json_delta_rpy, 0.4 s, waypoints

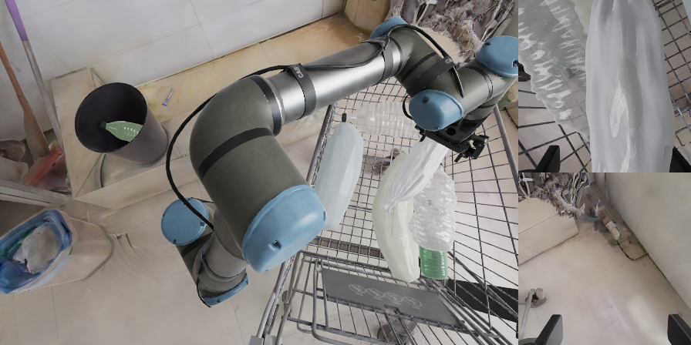R 373 -529 845, 48 0 -88, 3 -100 1, 88. L 328 -102 570, -20 -8 -98, 44 88 -16, 88. Camera -16 198 1360, 23 17 -96, 24 -96 -11

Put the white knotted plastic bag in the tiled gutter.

{"left": {"position": {"x": -7.3, "y": 4.4, "z": -18.0}, "rotation": {"roll": 6.3, "pitch": 4.6, "yaw": 0.4}}}
